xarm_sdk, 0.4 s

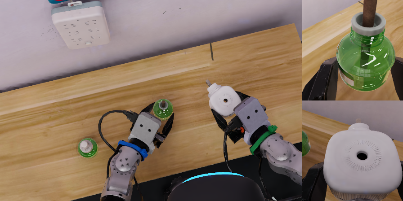R 285 -107 131, 75 51 -42, 58 -81 5, 59. L 290 31 59, 78 -53 -33, -56 -83 2, 46. Camera 70 68 1067, 24 -1 -97, -6 -100 0
right.set_servo_cartesian([284.7, -106.8, 131.1, 173.0, -64.9, 41.9])
right.set_gripper_position(624)
left.set_servo_cartesian([290.2, 30.8, 59.3, 176.8, -70.5, -30.9])
left.set_gripper_position(493)

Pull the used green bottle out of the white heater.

right.set_servo_cartesian([269.7, -160.5, 92.1, 171.7, -64.8, 24.6])
right.set_gripper_position(421)
left.set_servo_cartesian([283.9, 32.3, 52.0, 177.6, -68.9, -27.3])
left.set_gripper_position(325)
